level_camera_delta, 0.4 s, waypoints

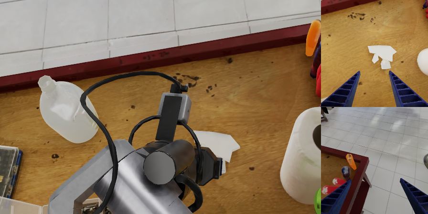R 302 651 459, -32 62 72, 92 1 40, 103. L -66 693 258, 15 85 51, 98 -5 -21, 62. Camera 796, -15 88 45, 99 17 0

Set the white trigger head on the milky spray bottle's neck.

L526511513469496508491
